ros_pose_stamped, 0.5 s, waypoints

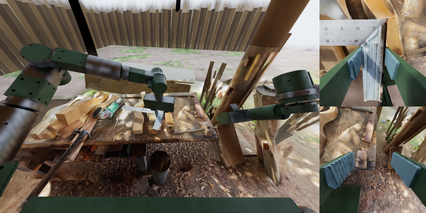R 498 -328 173, 65 -3 -76, 9 -99 12, 67. L 573 -3 110, 19 -6 -98, -24 -97 1, 38. Base. Head 0 40. Camera 138 1 544, 77 0 -64, 0 -100 0
right_pose: {position: {x: 0.4980, y: -0.3283, z: 0.1726}, orientation: {x: 0.937, y: 0.063, z: 0.343, w: 0.039}}
right_gripper: {position: 0.0669}
left_pose: {position: {x: 0.5726, y: -0.0031, z: 0.1103}, orientation: {x: 0.988, y: -0.118, z: 0.097, w: 0.017}}
left_gripper: {position: 0.0383}
base: {forward: 0.0000, left: 0.0000, turn_left: 0.000}
head: {pan: 0.001, tilt: 0.699}

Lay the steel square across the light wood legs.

right_gripper: {position: 0.0650}
left_pose: {position: {x: 0.5751, y: -0.0765, z: 0.0911}, orientation: {x: 0.995, y: 0.016, z: 0.097, w: 0.000}}
left_gripper: {position: 0.0000}
base: {forward: 0.0000, left: 0.0000, turn_left: -0.002}
head: {pan: 0.000, tilt: 0.697}
